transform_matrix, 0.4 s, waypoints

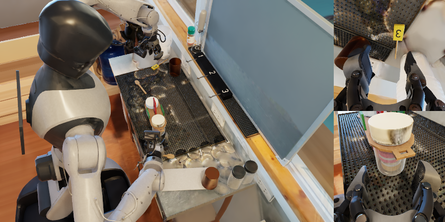R 307 -103 50, 42 90 -12, 91 -43 0, 75. L 452 354 122, 9 -5 -99, -42 90 -9, 53. Camera 106 -749 1082, 22 58 -78, 93 -36 0
right matrix: 0.050 0.905 0.422 0.307 0.109 -0.425 0.898 -0.103 0.993 0.001 -0.120 0.050; gripper: 0.075
left matrix: -0.902 -0.421 0.092 0.452 -0.426 0.903 -0.054 0.354 -0.061 -0.088 -0.994 0.122; gripper: 0.053

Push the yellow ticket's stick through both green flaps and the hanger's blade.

right matrix: 0.051 0.905 0.422 0.307 0.109 -0.425 0.898 -0.103 0.993 0.001 -0.120 0.050; gripper: 0.076
left matrix: -0.918 -0.396 -0.005 0.457 -0.396 0.918 -0.001 0.372 0.005 0.001 -1.000 0.065
